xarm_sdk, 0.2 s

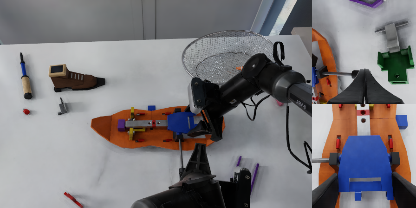R 417 -110 61, -1 57 -82, 100 0 -1, 66. L 248 -96 91, 40 -13 -91, -89 16 -42, 0. Camera 83 -6 643, 56 -2 -83, -3 -100 0
right.set_servo_cartesian([416.9, -110.3, 60.7, -179.2, -34.9, 89.7])
right.set_gripper_position(559)
left.set_servo_cartesian([247.6, -96.1, 91.1, -155.1, -2.7, -101.6])
left.set_gripper_position(0)

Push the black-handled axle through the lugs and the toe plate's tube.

right.set_gripper_position(213)
left.set_servo_cartesian([245.8, -83.5, 78.2, -156.5, -0.4, -100.6])
